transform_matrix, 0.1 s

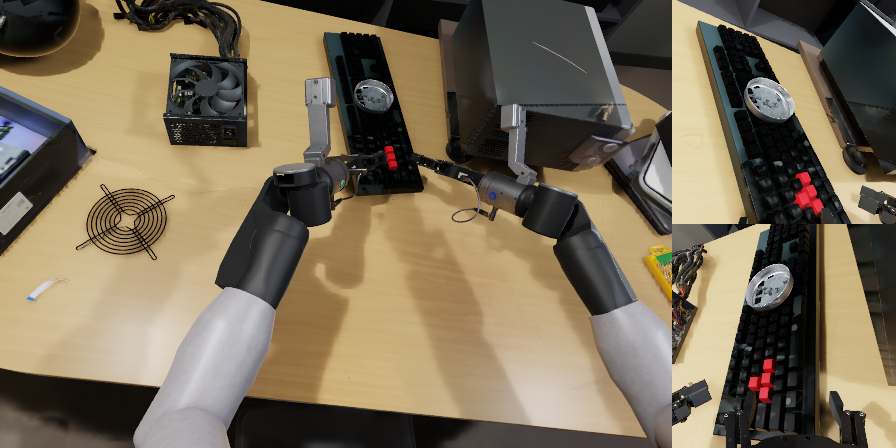R 605 -142 68, 70 46 -55, 16 -85 -50, 70. L 607 1 69, 64 -53 -56, -25 -83 50, 70. Camera 135 205 726, 44 -19 -88, -7 -98 18
right matrix: 0.698 0.164 0.697 0.605 -0.256 -0.851 0.457 -0.142 0.668 -0.498 -0.553 0.068; gripper: 0.070
left matrix: 0.724 -0.253 0.642 0.607 0.178 -0.830 -0.528 0.001 0.667 0.497 -0.556 0.069; gripper: 0.070

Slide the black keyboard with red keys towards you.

right matrix: 0.698 0.165 0.697 0.606 -0.256 -0.852 0.457 -0.139 0.669 -0.498 -0.553 0.064
left matrix: 0.723 -0.254 0.642 0.607 0.177 -0.831 -0.528 0.001 0.667 0.495 -0.556 0.064
